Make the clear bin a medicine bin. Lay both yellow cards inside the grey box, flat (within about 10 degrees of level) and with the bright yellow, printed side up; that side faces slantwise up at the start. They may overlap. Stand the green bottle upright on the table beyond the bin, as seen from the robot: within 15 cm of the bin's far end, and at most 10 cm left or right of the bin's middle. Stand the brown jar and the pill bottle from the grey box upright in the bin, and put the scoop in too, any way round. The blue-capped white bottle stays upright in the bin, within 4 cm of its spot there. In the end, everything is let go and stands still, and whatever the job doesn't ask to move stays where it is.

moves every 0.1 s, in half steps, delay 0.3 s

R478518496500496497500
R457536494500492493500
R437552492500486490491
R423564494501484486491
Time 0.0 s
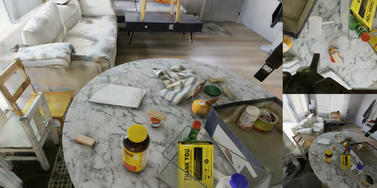C538 R574560346472596506431484429088e654473243

R420568499501482486494
R437550506502486487500
R440548508502486487492
R440550508503484485491
R437552506503482482494
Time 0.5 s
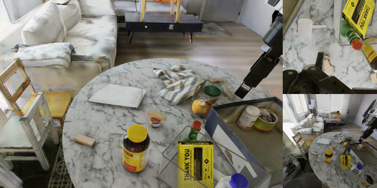C538 R563571343478597502438488423079e647473249

R443548508503484485500
R449546510502484484491
R457540511502484484491
R465534511501484486493
R470528511502486487500
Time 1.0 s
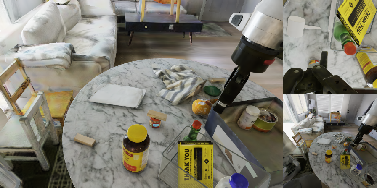C538 R553581341486599501446493416068e638474257

R477522508501488488500
R481516506500488490500
R486510505499492492500
R492510504500490490500
R495510504499488487500
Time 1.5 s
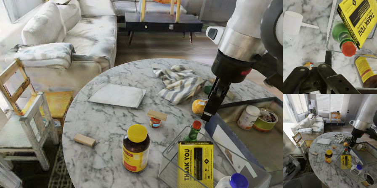C538 R549587342492600501452497412061e631476262

R496512502499486487500
R494510501498486489500
R496506502499490492500
R498502503499492494500
R499498504499494494500
